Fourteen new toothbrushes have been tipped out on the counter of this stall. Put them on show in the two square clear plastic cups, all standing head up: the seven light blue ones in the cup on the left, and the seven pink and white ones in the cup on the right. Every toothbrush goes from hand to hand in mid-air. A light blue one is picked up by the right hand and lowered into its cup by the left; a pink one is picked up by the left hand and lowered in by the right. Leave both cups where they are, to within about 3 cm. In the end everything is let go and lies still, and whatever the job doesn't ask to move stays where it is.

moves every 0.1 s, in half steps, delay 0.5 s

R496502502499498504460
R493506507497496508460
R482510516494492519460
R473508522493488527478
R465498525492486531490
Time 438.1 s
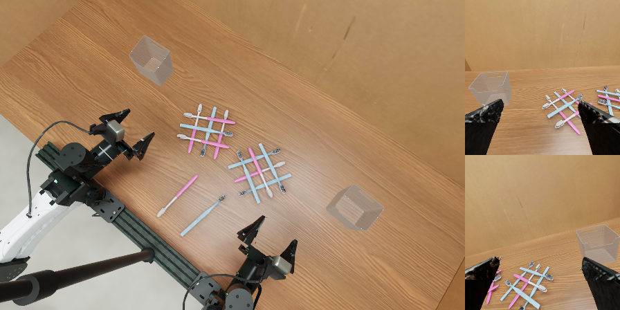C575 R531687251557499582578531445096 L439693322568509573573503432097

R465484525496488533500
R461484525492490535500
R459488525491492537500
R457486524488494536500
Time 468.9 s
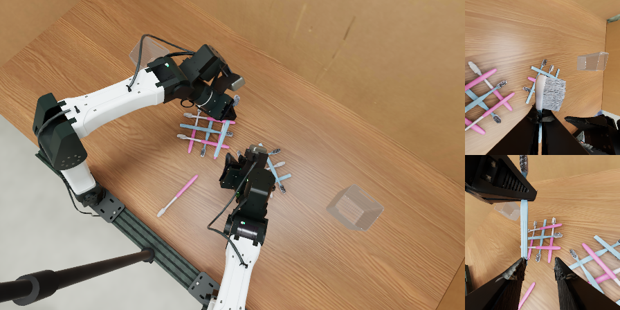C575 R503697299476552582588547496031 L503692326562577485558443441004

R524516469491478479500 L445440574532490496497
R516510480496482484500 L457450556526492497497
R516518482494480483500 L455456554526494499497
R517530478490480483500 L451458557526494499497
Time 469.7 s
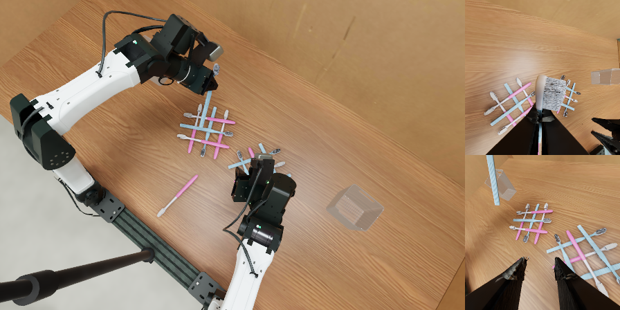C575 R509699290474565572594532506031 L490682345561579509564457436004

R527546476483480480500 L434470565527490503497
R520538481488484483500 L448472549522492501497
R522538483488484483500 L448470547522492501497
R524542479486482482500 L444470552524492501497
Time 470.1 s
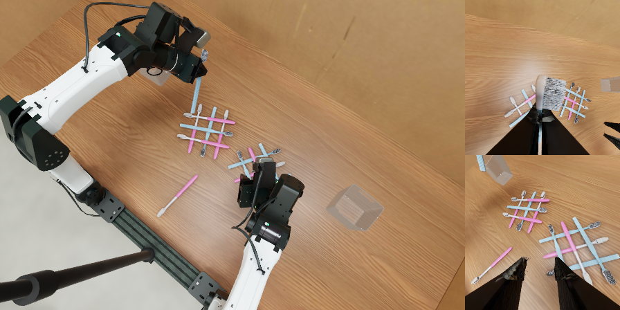C575 R513703286473571566596526511031 L483679353561577519567464435004

R527552474481480480500 L432468565527490503497
R522542479486486484500 L448472547523494503497
R520542483486486484500 L449472545523494503497
R518546482484484484500 L446470549525494503497
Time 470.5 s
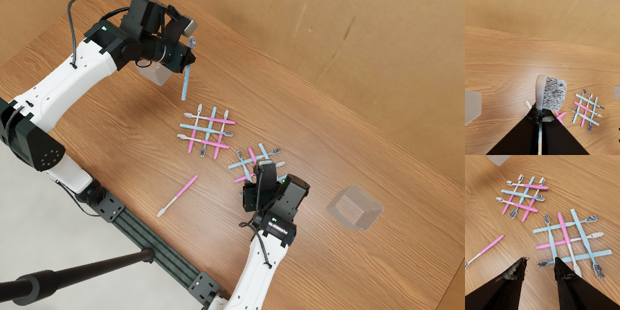C575 R516707283473576559596519518031 L475677362559575530570471435004

R519556477480482482500 L431466561527490503497
R516546480484488488500 L447470543521492503497
R514542482484488488500 L447472541521492503497
R510544485484488488500 L446470547525492503497
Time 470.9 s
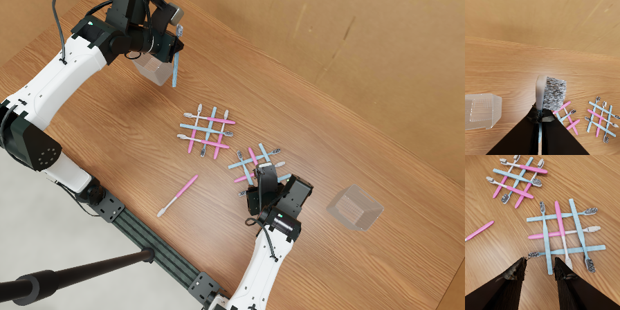C575 R519712281476582552596512525031 L467675371556573540574478436004

R510550485482488486500 L431468559527490503497
R506540485485490490500 L445472541521492503497
R505540489489492491500 L449490539521492505497
R499542492489492493500 L447508543523492505497
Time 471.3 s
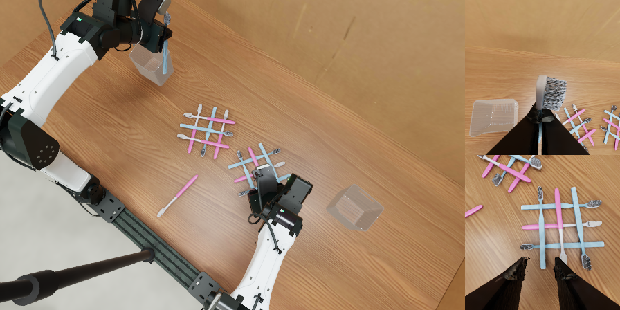C575 R521717279479587545594506532031 L460673379553569550577485438004

R495548491489494495500 L436518549523490505497
R490548487488494498500 L451540530515492504497
R488546483488496502500 L473558511506496503497
R483548478488498504500 L492576497
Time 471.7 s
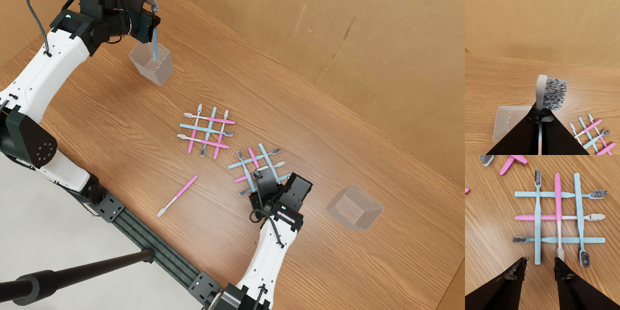C575 R524722277483590539593502536031 L451670388550562561580493441004

R483544478488498504500 L494548497
R481542474487498506500 L494552497
R481540476489498505500 L498560498
R481540476489498505500 L497580494
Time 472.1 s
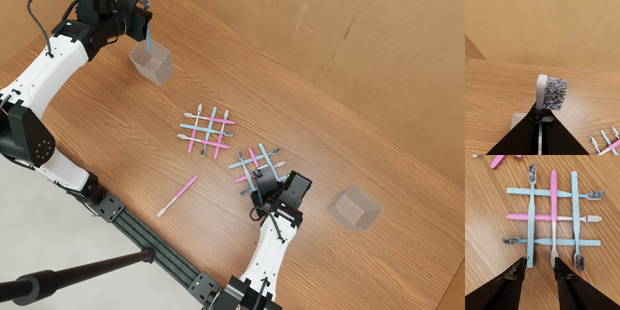C575 R526725279485591539592498538031 L445676395546557568583499444004

R481538476489498505500 L498562496
R479536476489498505500 L498562498
R479534476489498505500 L498556500
R479534476489498505500 L500560498
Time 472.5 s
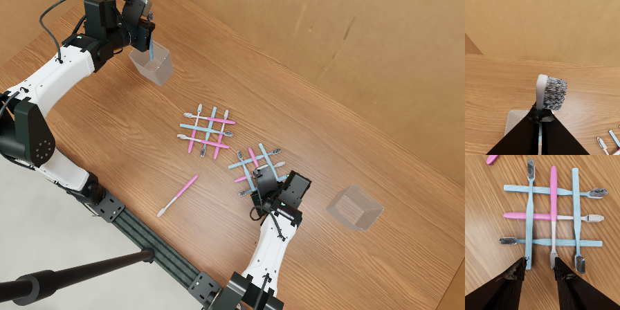C575 R526726279486591539592498539031 L444687394547555569583500444004

R479534476489498505500 L499556496
R479534476489498505500 L502548498
R479534476489498505500 L502538500
R481534476489498505500 L504536499
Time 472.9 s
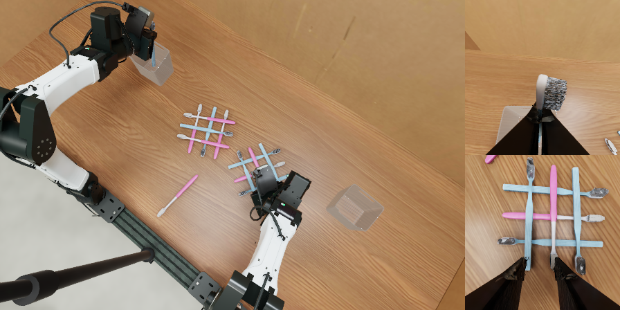C575 R526727279486591539592497539031 L444694393546554570583501445004

R485526480490500503500 L504536498
R493514489494500501500 L504534498
R495510493 L504534498
R495508493 L504534498
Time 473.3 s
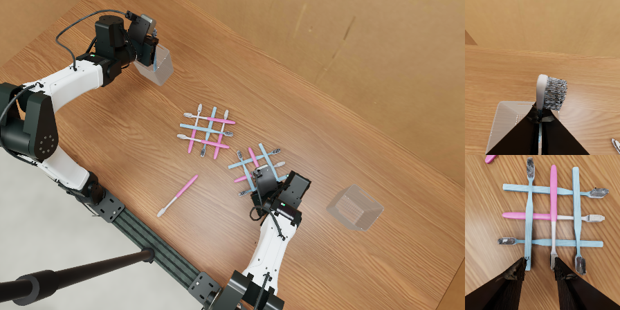C575 R526727279486591539592498539031 L443700393546555570583501445004

R495508493 L504528499
R495508493 L504524499
R495508493 L504518499
R495508495 L502516500
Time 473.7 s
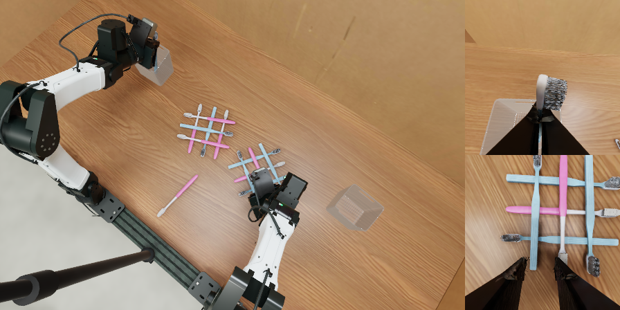C575 R524730277484592536592500539031 L443704392546555570583501445004

R495506495 L502518500
R498504498 L504516499
R498504498 L504516499
R498504498 L502516500
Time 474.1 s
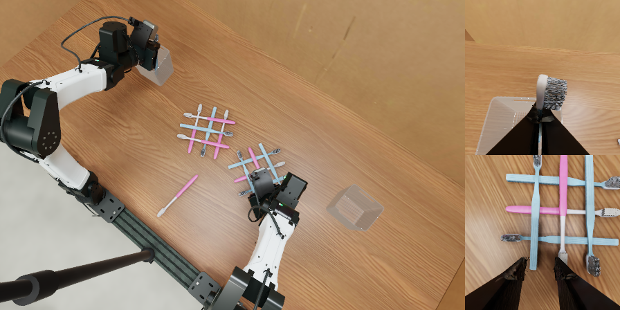C575 R524730277484592536592500539031 L443705392545556570583501445004

R498504498 L502516500
R498504498 L504516499
R498504498 L504516501
R498504496 L502516502
R500502498 L504516501
L502514502
L504514501
L504514501
L502514502
L504514501
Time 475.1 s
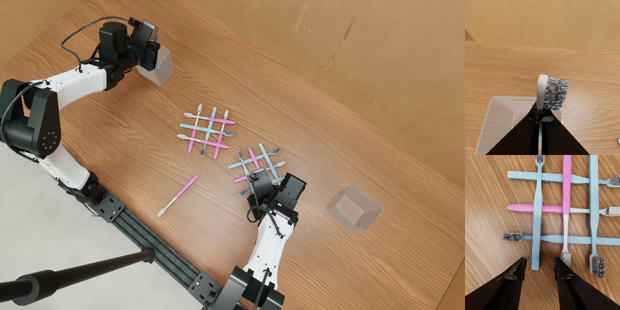C575 R523731276484592535592501540031 L443705392545556569583501445004

L504514501
L504514501
L504514501
L502514502
L502510502
L502504502
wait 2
R494506497
R487514494500502500500
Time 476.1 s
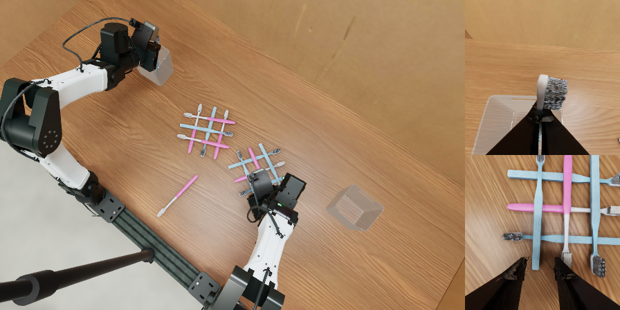C575 R523731276484592535592501540031 L444707392545557569583500445004

R483524490500504500500
R480528486
R484526488498506502500
R489518491
R493518495
R493520495
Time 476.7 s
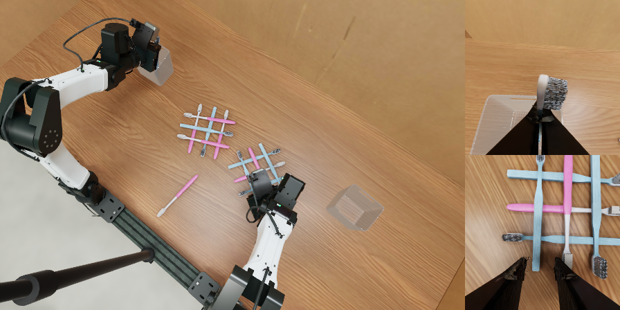C575 R523732276485592535592500539031 L444707392545557569583500445004

R493524493
R493522493498502500500
R493518493
R495516495
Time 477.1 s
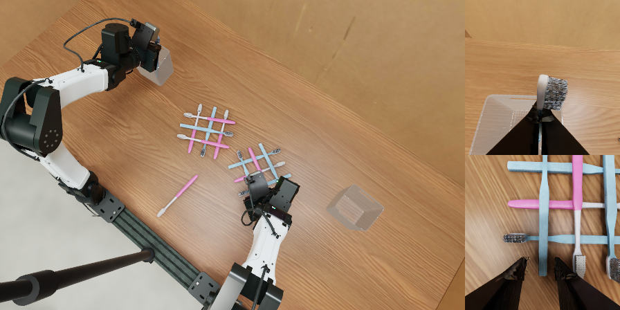C575 R521735275485592535593501537031 L444708392545557569583500445004

R495514495
R495510495
R495510493
R495510493
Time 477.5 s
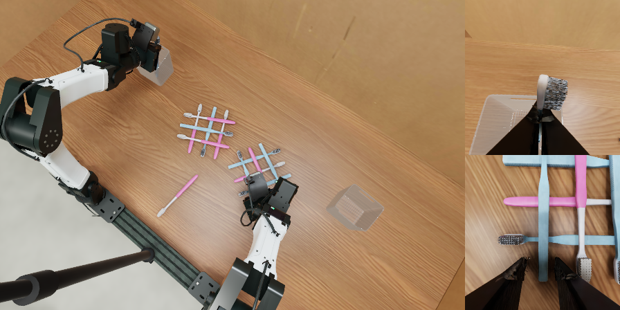C575 R521738275485592535593501536031 L444708392545557569583500445004

R493510491
R493510493
R493510491
R493510491
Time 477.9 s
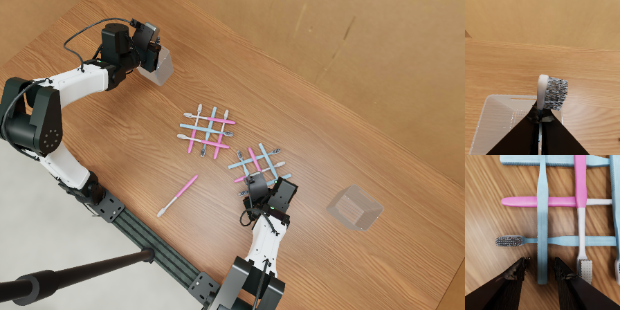C575 R521738276486592536593501536031 L444708392545557569583500445004

R493510491
R493510491
R493510491
R493510491
R493506491498500502469 L500498500500500498521
R495504491498500502469 L500498500500500498521
R495502489496500501490 L500500500500500498514
R495502489496500501491
R495500491496500501491 L493488489
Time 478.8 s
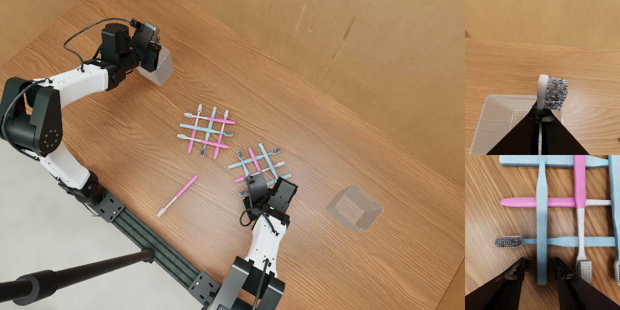C575 R521738276486592536593500536031 L444708392545557569583500445004

R495500491 L485476478
R502484500500500498491 L479454460498500496500
R509470509504500498491 L475426447497502492500
R516454516507500495491 L474412437496502488500
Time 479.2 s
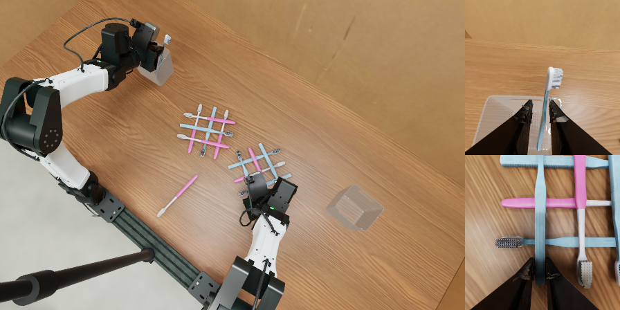C575 R521738276486592537593500536010 L444707392545557569583500445024

R521452522509498493491 L475434449496502486500
R521418525515498492491 L503442429490504485530
R522386529521498489491 L530448401480508482530
R521376536532500496491 L547448397480508482514
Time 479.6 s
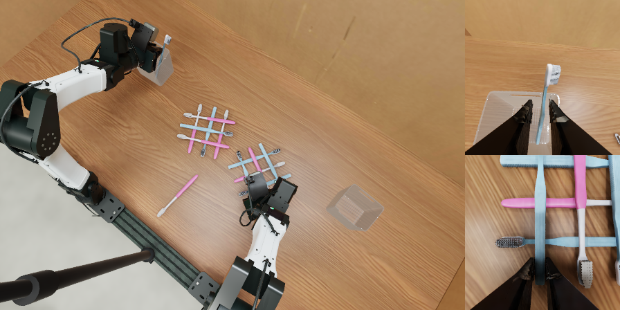C575 R521738275485592535594502535010 L443703388546558567583499444024

R519386538537502505491 L559448408483506480500
R510408529534502516491 L553466423482502484500
R500414534537502521491 L547474427478500485500
R495408543541500521491 L545468430480498484500
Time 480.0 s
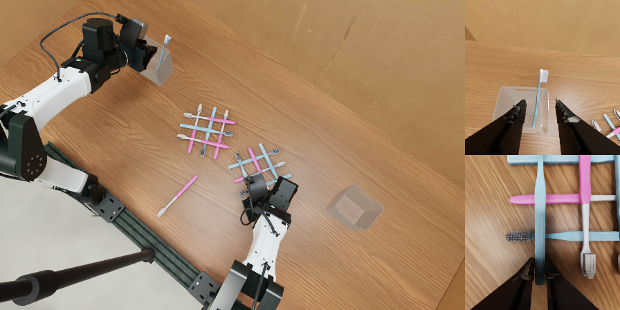C575 R520735274484593532594504535010 L441693381548558565583494444047

R494404547541500521491 L544460436484498484500
R488410550541500523491 L546454436486498484500
R480420547540502525491 L546458434484498484500
R475428541536502528491 L544460436484498484500
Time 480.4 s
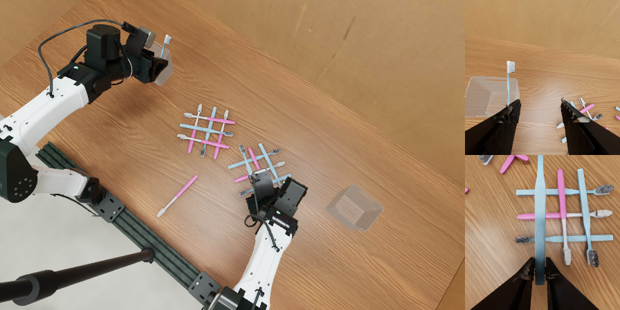C575 R521723276481588543594504533010 L451687367556562556579483441053

R467440539530500530491 L544460436482498484500
R460454537526498533491 L544460434480496484500
R458464536523498535491 L542460434482496484500
R454476534519498538491 L544468436480496486500
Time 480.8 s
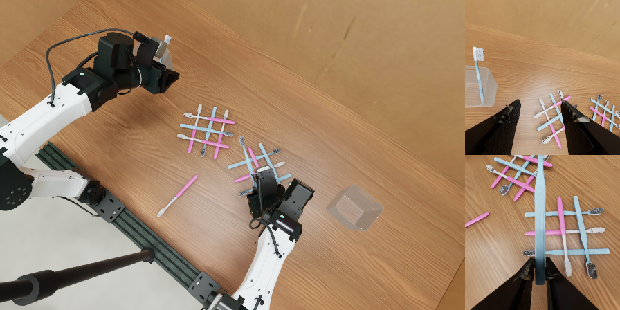C575 R519715282471578556594511533010 L462685354561564546575471441053

R454486536517500540491 L546476438476496489500
R458488532515500538491 L545484442476496489500
R459486527511500537491 L547490442475496491500
R463480525510500531491 L549498441473496493500
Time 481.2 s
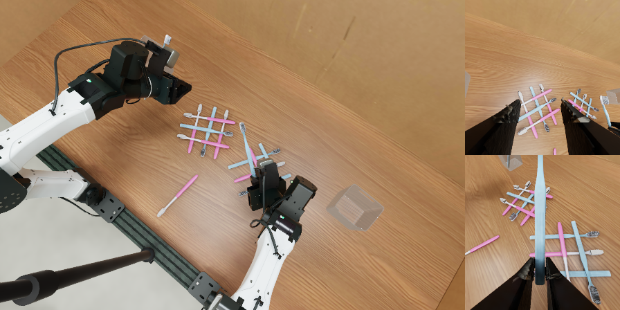C575 R517710288465566566593516533010 L470682344565565538572462442053

R467478522510500527491 L549496441473498493500
R477476523507500519491 L554500451475498491500
R485476524504500512491 L561506456475498491500
R493470527503500506491 L569510459476500489500
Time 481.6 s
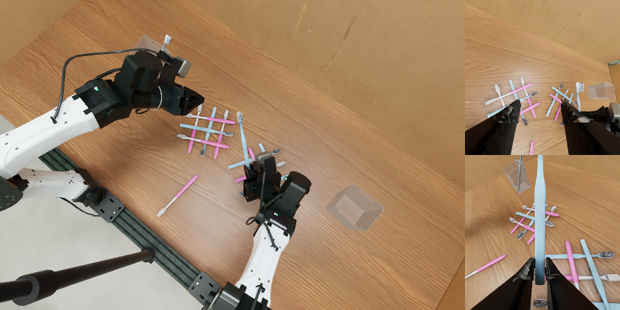C575 R512709295457553574590525535010 L480679333570565530568452445053

R499468524506500501491 L570524477479498491500
R505466524508500499491 L563534492483496492500
R506470517508500497491 L550538500485496496500
R506472517510500497491 L540536501490498499500
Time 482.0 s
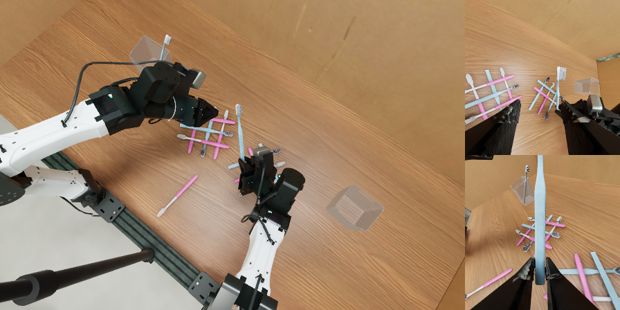C575 R508707300453544576588533535010 L491679323573565520565442451053

R506470515509500495491 L534526502494498499500
R506472515507500495491 L531518504
R506474513508498497491 L516512502
R503480510506498497491 L512508502
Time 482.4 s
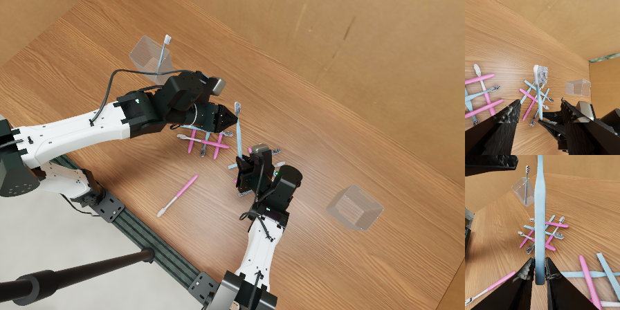C575 R507707301452544576587536534010 L503685321576564516563436456053

R501486506 L510504503
R500490502504498499491 L510504501
R500492500 L506504501
R500492500 L504500501
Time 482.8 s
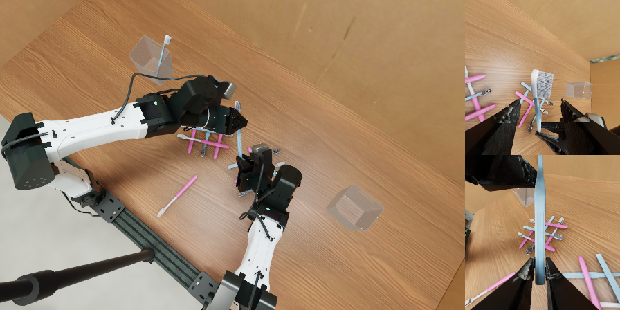C575 R507706301452544576587535534010 L508689321576564514563435457053

R500492500 L502496502
R500492500 L498500498
R500492500 L496506497498500502500
R498492500 L491512495
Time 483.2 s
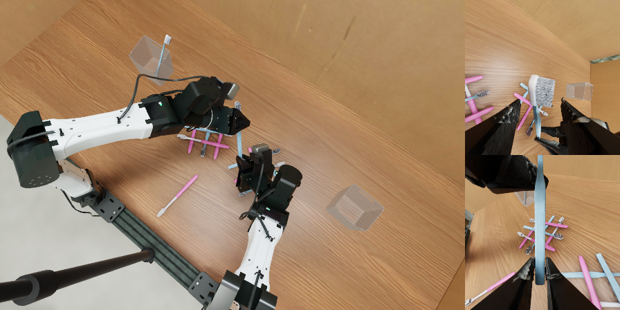C575 R507706301452544576587535534010 L509691322576564514563435457053

R498492500 L489516495497500506500
R500494500 L489516495497500506500
R500494500 L489516495
R500494500 L489514495
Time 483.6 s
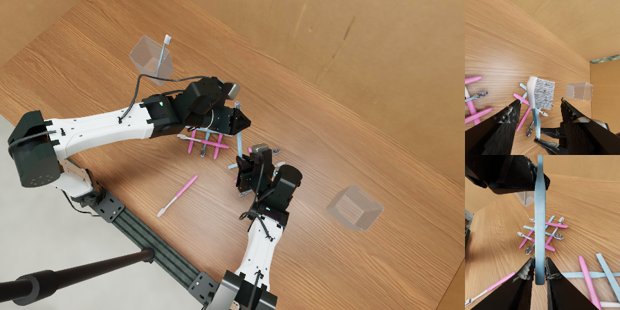C575 R507706301452544576587535534010 L510691322576563514562435457053

R500494500 L489512495
R500494500 L489514495
R500494500 L489514495
R500494500 L489514495
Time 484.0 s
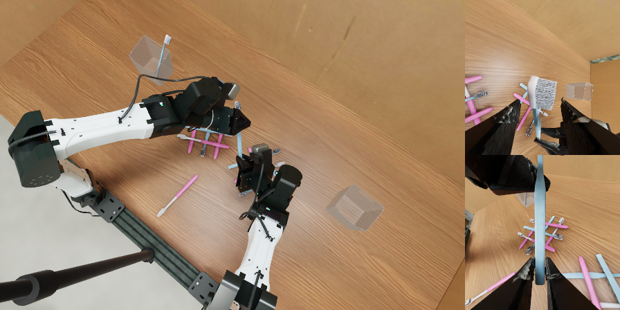C575 R507706301452544576587535534010 L510691322576564514563435457054

R500494500 L489514495
R502496500 L489512495
R502496502 L491512495
R500496502 L494510497
R500496502 L494508497
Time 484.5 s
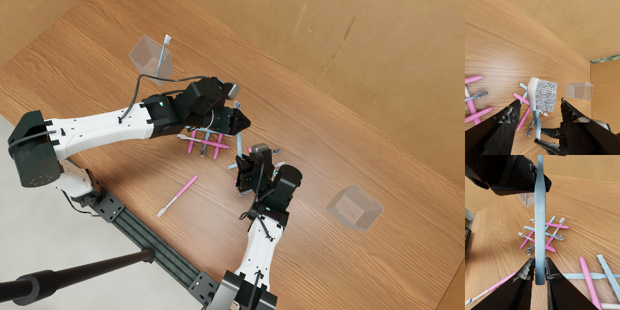C575 R506706301452544576587535535010 L510691322576564514563435457054

R502496500 L494510497
R502496500 L494508497
L494510497
R500496502 L494508497
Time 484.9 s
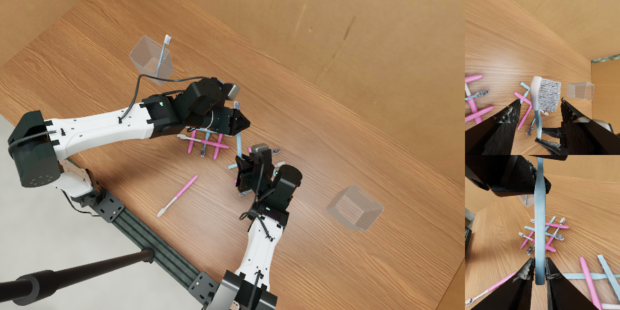C575 R506706301452543576587535535010 L509692321575565514563435458054

L494508497
R502496500 L494508497
R502496500 L494508497
R502496502 L494508497
L494508497
R500496502 L496506499
L496506499
R502496500 L496506499
R502496500 L496506499
R502496502 L496506499500500500460
L496506499500500500460
L498504498500500500468
L500498500500500500486
R500496502 L497502504
R500496502 L499502504
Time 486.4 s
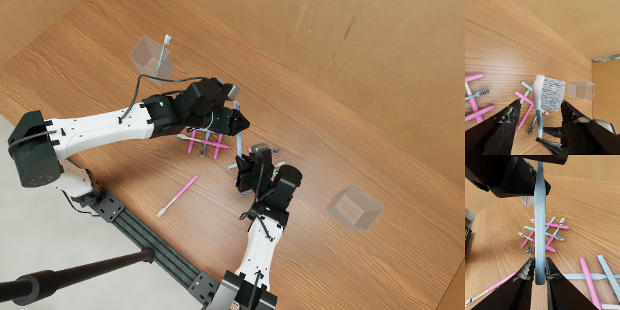C575 R506706301452543576587535535010 L509692321575565513564436458043

R500496502 L499502504
R502496502 L499502504
R502496500500502498521 L499502504
R502494500500500498521 L499502504
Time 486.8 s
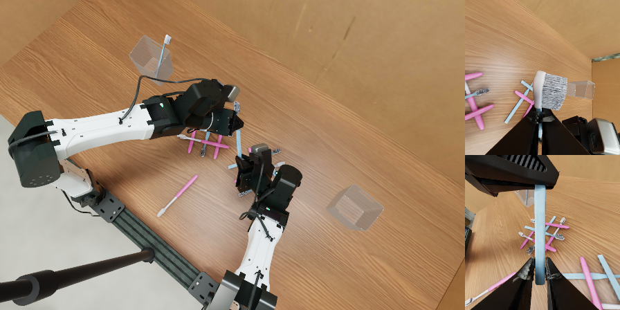C575 R506706301451543576587535535010 L509693321575565513563435458005

R506492497500500498515 L501502504
R507490495 L502498504
R512480486 L494490515
R520472479 L487482524502500498497
R524466479501500492500 L475462540508502499497
R520468483496496488500 L463442557514500498497
R517468494498496486500 L472426552515502494497
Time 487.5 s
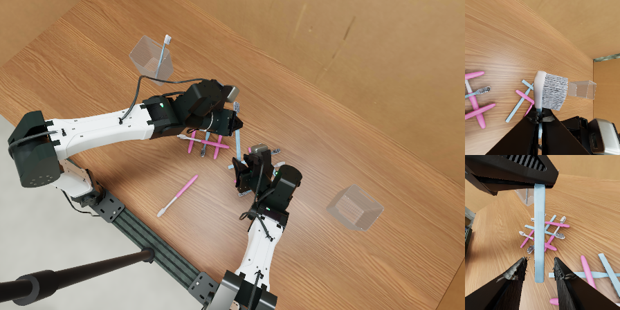C575 R506707301451544575586536535030 L508693321574566513564436458005

R525466503501496480500 L472410552521502491497
R530470500497496478500 L467404555525504493497
R536474501493496477500 L456404564528502494497
R533478506499498478500 L470418550525504493497
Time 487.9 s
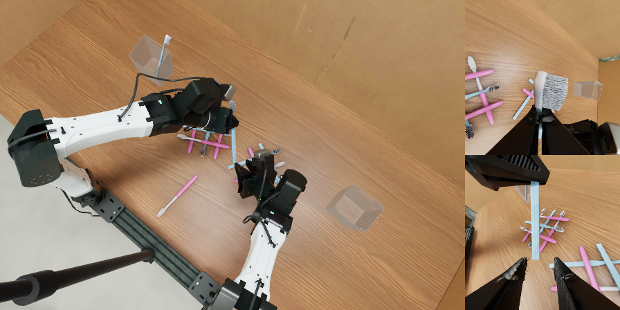C575 R508707296451548573586539533030 L504695324570570513569439460005

R536488512497498476500 L468426552525504493497
R536502510487496477500 L461430555526502497497
R544506513483496474500 L448428569528500498497
R538508513487498477500 L464428553526502495497
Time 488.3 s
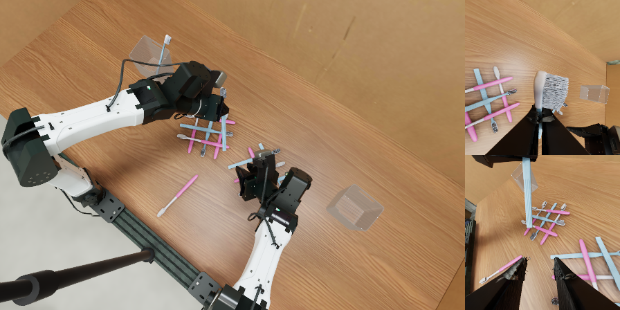C575 R509705293450555567586538533030 L498691332566573518572445458005

R536512516487498477500 L462430553528502494497
R534516516481496478500 L457434556528502498497
R537520519477496475500 L444434568528500500497
R530516516485496478500 L460436551526502497497
